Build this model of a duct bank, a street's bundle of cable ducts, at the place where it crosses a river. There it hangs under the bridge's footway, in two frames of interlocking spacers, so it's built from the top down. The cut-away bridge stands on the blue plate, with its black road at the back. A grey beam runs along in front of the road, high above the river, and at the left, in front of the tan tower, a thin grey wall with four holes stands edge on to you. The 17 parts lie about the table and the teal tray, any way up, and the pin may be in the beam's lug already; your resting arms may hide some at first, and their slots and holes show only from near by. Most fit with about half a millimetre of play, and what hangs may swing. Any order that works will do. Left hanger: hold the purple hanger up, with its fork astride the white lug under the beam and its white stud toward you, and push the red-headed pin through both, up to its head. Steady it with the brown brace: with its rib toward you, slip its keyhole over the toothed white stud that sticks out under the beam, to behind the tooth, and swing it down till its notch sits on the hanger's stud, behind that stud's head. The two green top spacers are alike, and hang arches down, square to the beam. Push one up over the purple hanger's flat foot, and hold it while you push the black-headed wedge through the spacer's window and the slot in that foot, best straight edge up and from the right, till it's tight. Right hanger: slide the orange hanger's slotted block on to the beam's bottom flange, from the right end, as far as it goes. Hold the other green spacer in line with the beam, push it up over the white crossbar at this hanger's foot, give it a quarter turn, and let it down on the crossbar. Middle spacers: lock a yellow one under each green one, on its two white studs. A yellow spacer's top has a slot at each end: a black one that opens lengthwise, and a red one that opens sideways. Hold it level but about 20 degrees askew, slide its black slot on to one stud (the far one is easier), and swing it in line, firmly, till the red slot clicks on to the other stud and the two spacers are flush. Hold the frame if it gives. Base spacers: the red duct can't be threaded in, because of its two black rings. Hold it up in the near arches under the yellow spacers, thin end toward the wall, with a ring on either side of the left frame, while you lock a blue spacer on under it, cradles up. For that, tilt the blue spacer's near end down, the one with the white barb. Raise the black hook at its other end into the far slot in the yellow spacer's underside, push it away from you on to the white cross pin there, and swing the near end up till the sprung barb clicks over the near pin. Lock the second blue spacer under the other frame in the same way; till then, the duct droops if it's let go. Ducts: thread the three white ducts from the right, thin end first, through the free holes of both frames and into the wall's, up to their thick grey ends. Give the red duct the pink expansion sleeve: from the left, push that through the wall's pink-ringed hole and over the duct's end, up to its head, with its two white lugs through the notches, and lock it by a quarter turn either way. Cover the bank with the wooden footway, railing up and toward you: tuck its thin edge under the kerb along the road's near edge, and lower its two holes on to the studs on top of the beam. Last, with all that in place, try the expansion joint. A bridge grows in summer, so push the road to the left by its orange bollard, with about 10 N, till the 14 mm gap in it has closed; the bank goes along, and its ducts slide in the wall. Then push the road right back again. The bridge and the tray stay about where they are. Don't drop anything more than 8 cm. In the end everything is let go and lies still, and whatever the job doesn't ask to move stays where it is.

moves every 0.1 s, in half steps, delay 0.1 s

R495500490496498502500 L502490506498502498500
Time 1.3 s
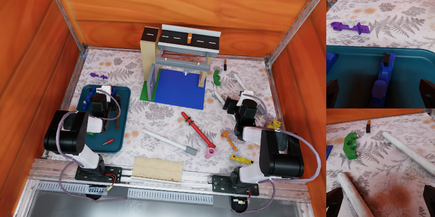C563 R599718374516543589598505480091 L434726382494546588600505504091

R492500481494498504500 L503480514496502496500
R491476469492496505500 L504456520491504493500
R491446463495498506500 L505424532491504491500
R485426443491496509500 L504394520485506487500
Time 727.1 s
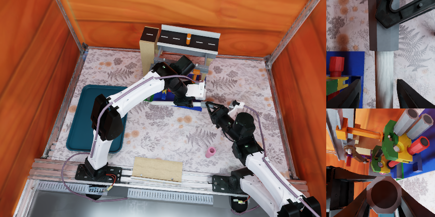C563 R552689350448520583532595497028 L537693353556582495482507402042

R502504500 L466450499
R514520499488496499490 L454432502
R526538500476492498490 L450416502500498496500
R560548497454492508490 L445428511501488490500
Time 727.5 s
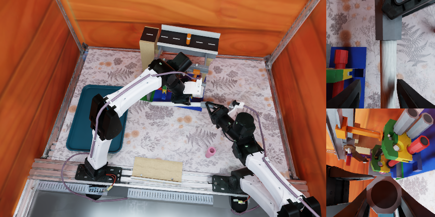C563 R552689350447521583532595497028 L534691355556583496483507402042

R584550497439492519490 L441448517499478486500
R593540488436494527490 L418470527500460480500
R586536475435492535490 L405482544504446474500
R580530467440494533490 L387490545507434461500
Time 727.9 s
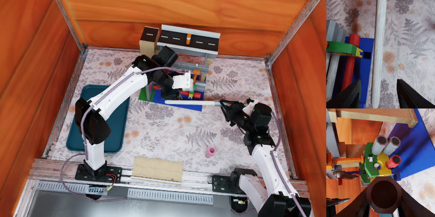C563 R571693353451536580525593473028 L521683357559581505495509401042

R580526469444498527490 L381484548514426453500
R591518462446502526490 L376494534518424446500
R603514456446506528490 L380500526521424442500
R598508446451506534490 L391512515523430442500
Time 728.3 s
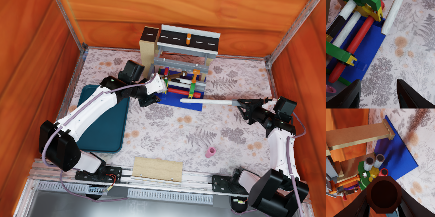C563 R591692354454549574515586452028 L497689357565570529532509406042

R577506440457504540490 L400516510526436444500
R543518464466500545490 L425508510522448450500
R524528494472500548490 L443500511521458456500
R499548540478494546490 L469484517517472466500
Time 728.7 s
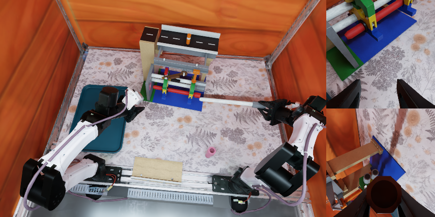C563 R610692351456558569505578438028 L479699353565554554561505421042

R488562573483494543490 L483480515512482475500
R477556568487494537490 L495474518509490481500
R476542556491498533490 L499476516505494486500
R486516529494502525490 L503480512503496490500
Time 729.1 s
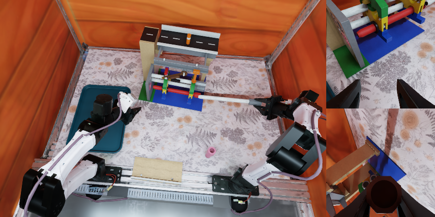C563 R611702361446557562498573431028 L476699353565546561568502427042

R491502515496504520490 L503484510501498492500
R490500505494502521490 L503486508501498492500
R490504501494502521490 L503486508503498492500
R490504499494502521490 L503486508503498492500
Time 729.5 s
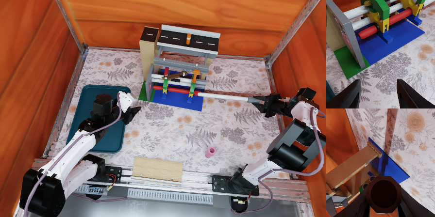C563 R611702364446556563497573432028 L476699354565545562569502427042

R488508497492502521490 L503488508502500494500
R488508495491502519490 L500494506
R490506495493500513490 L500498504
R491502493497500508490
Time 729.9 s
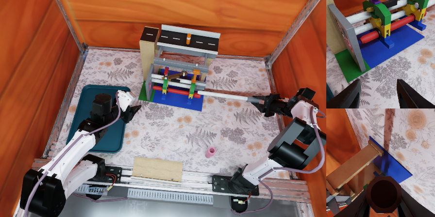C563 R610703364444554562493572431028 L477697354566542563569500428042

R494500495
R496500494
R498502494
R498502494
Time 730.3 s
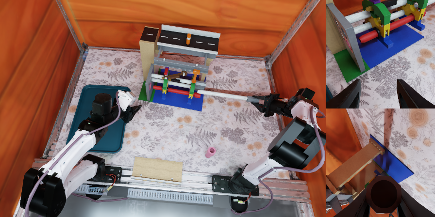C563 R610703364442553562491572431028 L477698354566542562569500427042

R498502496
R498502496 L500496500
L500496500
hold
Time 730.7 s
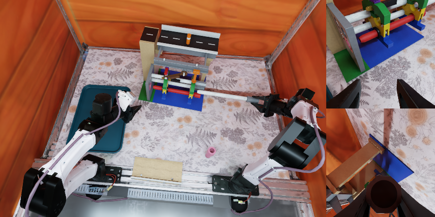C563 R610703364442553562491571430028 L477698354566542562569500427042

L500496500
hold
hold
hold
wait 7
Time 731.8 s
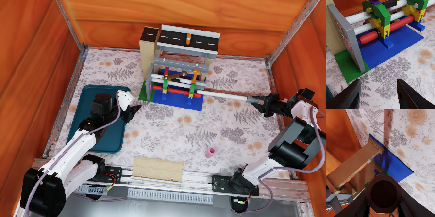C563 R609703364442553562491571430028 L477697355566542562569500427042

hold
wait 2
R496500500500502502490
R490500501500504504490
R488498503502504504490
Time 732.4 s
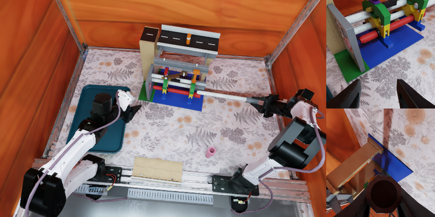C563 R609704363441553561489570429028 L477697355566542562569500427042

R493490507
R497484512510500497490
R499484514510500497490
R499486512508500497490
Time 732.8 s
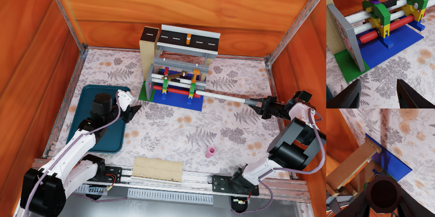C563 R608705362441553561486568428028 L477697354566542562569500427042

R499486510508500497490
R499484510508498497490
R499486508508498497490
R498490506506498498490
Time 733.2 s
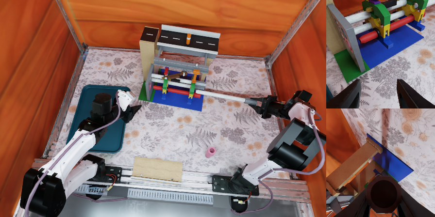C563 R608705363442552562486569429028 L477697354566542562569500427042

R500492506
R500494504
R500496502
hold
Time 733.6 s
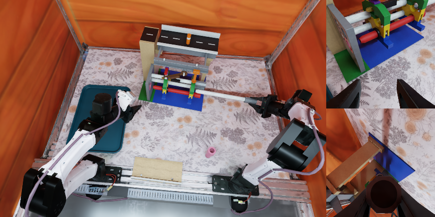C563 R607704364442552563487570430028 L477697354566542562569500427042

hold
R498498502500500502490
R496496502
R496498502
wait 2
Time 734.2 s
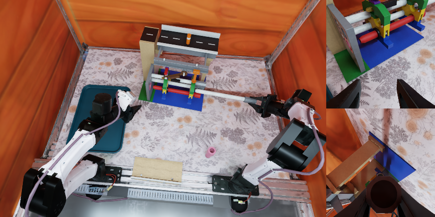C563 R607703364441551563487570430028 L477697354566542562569500427042

hold
hold
R494496500
R490492501502500500490
R486490501504498500490
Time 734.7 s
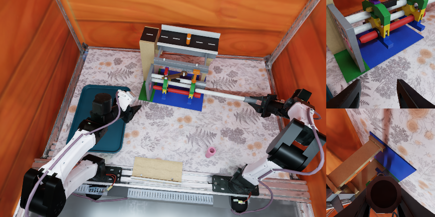C563 R607703364441551563487571430028 L477697354566542562569500427042

R490496499
R488506499498500500490
R486514499
R482516499494502498490
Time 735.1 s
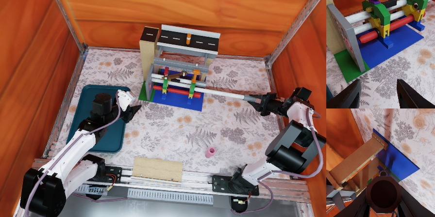C563 R605701365441550564488573432028 L477697354566542562569500427042

R488516499496504496490
R484514499494502498490
R478516502494502498490
R500500500500500500490
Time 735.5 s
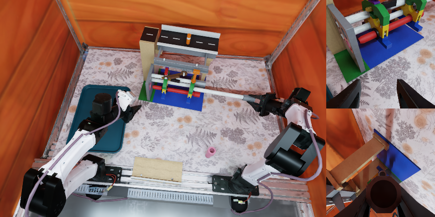C563 R604700365443550565488574433028 L477697354566542562569500427042

R500500500
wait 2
R502502500498498504490
R506500500497498508490
R512502497496498506490
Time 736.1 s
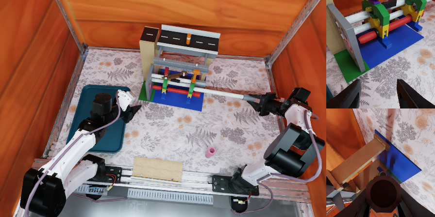C563 R604700365443550566488574434028 L477697354566542562569500427042

R516506499498498506490
R512510497496498506490
R514520497495500506490
R516524497492502505490
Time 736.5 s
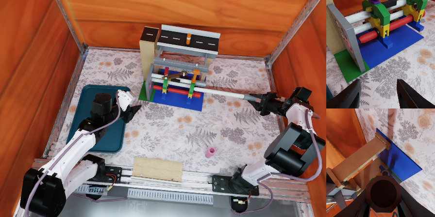C563 R605699365442549566488575434028 L477697354566542562569500427042

R516526497490502503490
R516528497490504503490
R516530497490504503490
R516528499492504503490
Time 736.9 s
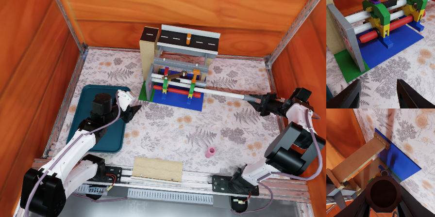C563 R605700365442549565487574434028 L477697354566542562569500427042

R516528497492504503490
R516528497490504503490
R514528497490504503490
R514528497490504503490
R514528497490504503490
R514524497492502503490
R510514497
R506506498
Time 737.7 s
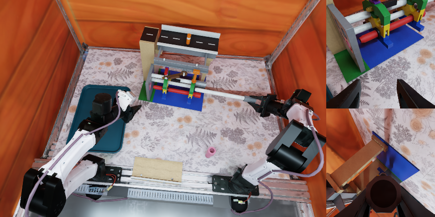C563 R607703365442549565485571432028 L477697354566542562569500427042

hold
hold
hold
R502498502
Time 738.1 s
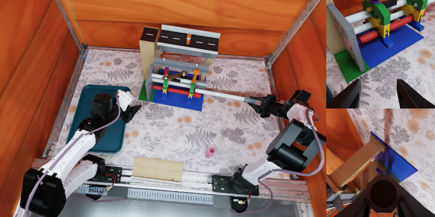C563 R607704364441550564485571431028 L477697354566542562569500427042

R502498502
hold
hold
hold
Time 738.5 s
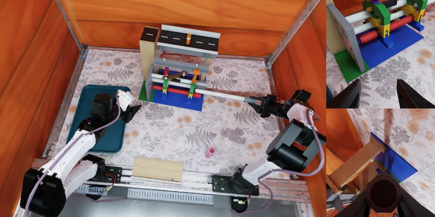C563 R607704364442550564486571431028 L477697354566542562569500427042

hold
R496498502
R492498503
R490498503502500498490
R486496501504500498490
R486496499
R484496499
R482498497
R478498498
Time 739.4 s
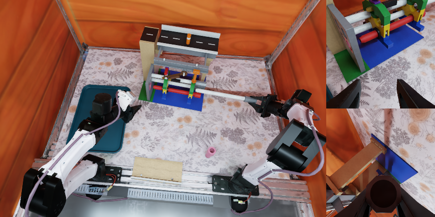C563 R607704365443551565486571431028 L477697354566542562569500427042

R478500496502500502490
R478500496
R480500496500498502490
R478500498
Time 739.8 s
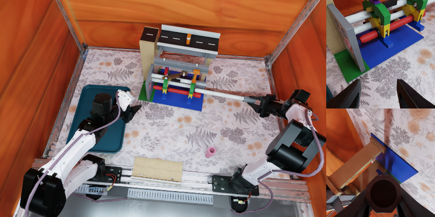C563 R606704365443550565485571431028 L477697354566542562569500427042

R478498498500498502490
R480500498
R484500497
R484500497
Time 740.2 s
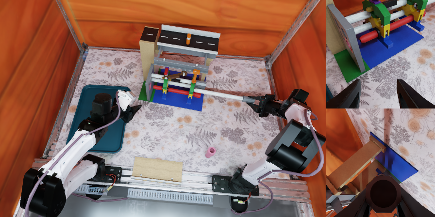C563 R605704365442550564485571431028 L477697354566542562569500427042

R486500497
R486500497
R488498497
R492498497
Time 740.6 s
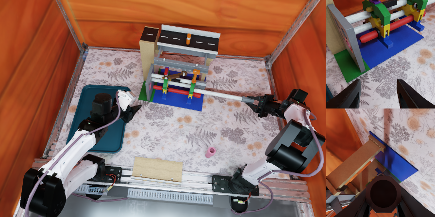C563 R604704365441550564485570430028 L477697354566542562569500427042

R496496498
hold
hold
hold
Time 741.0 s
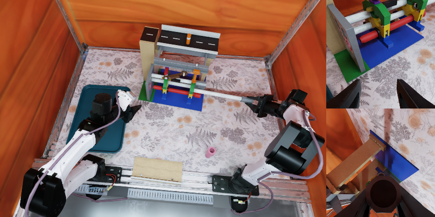C563 R603704365442550564485571431028 L477697354566542562569500427042

hold
R498500500
R496500500
R492500503
R490500503
R488498503
R488498503
R488498505
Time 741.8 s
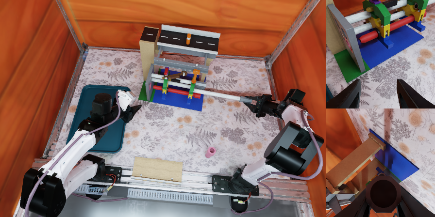C563 R602704365441550564485571431028 L477697354566542562569500427042

R488498505
R486498505
R486498503
R484498503
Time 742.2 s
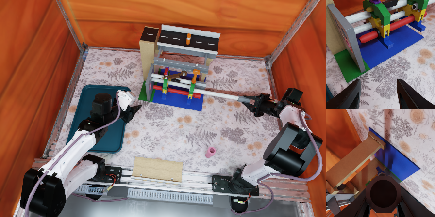C563 R600704365441550564485571431028 L477697355566542562569500427042

R488498503
R486498505
R486500505
R484500505
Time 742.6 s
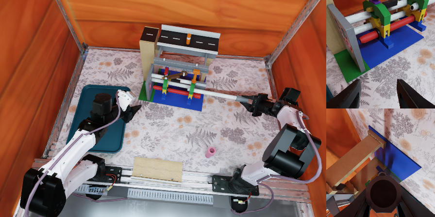C563 R597704366441550564485571431028 L477697355566542562569500427042

R486498505
R486498505
R487498507
R485498507
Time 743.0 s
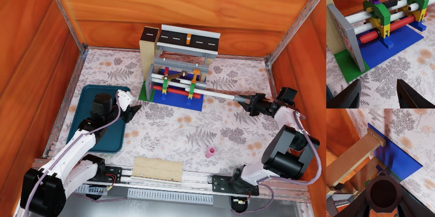C563 R595704366441550564485570431028 L477697355566542562569500427042

R489498507
R488498505
R488498505
R485498507
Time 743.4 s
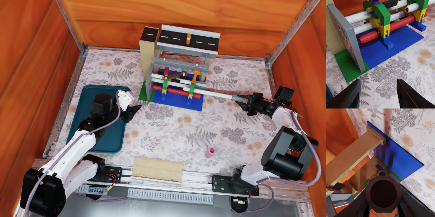C563 R592704367441550563485570430028 L477697355566542562569500427042

R489496507
R489496507
R487498507
R485498507
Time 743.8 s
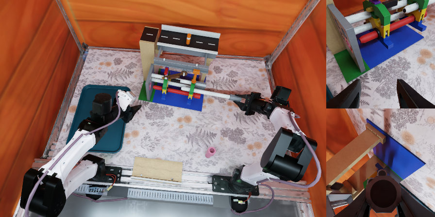C563 R590704367441550563485570430028 L477697355566542562569500427042

R489496507
R489496507
R489496507
R485498509
